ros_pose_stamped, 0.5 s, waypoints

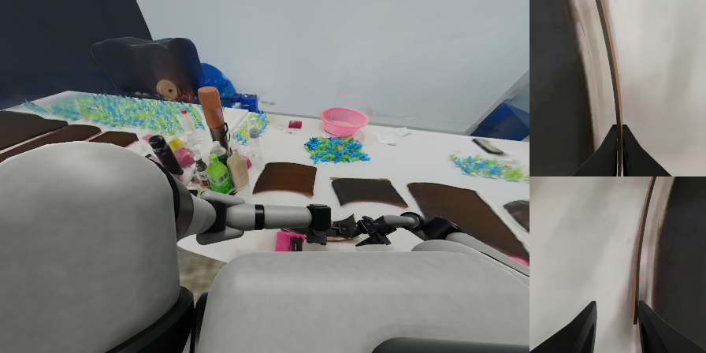R 304 -285 29, -13 56 -82, 98 21 -1, 30. L 315 -135 15, -3 -19 -98, -98 19 -1, 3. Base. Camera 63 61 632, 70 1 -72, 0 -100 -1
right_pose: {position: {x: 0.3037, y: -0.2854, z: 0.0288}, orientation: {x: -0.600, y: -0.740, z: -0.188, w: 0.238}}
right_gripper: {position: 0.0297}
left_pose: {position: {x: 0.3153, y: -0.1349, z: 0.0154}, orientation: {x: 0.632, y: -0.769, z: 0.064, w: 0.071}}
left_gripper: {position: 0.0034}
base: {forward: 0.0000, left: 0.0000, turn_left: 0.000}

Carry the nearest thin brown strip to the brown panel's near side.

right_pose: {position: {x: 0.3034, y: -0.2764, z: 0.0197}, orientation: {x: -0.597, y: -0.742, z: -0.190, w: 0.237}}
right_gripper: {position: 0.0308}
left_pose: {position: {x: 0.3154, y: -0.1349, z: 0.0154}, orientation: {x: 0.633, y: -0.768, z: 0.065, w: 0.070}}
left_gripper: {position: 0.0000}
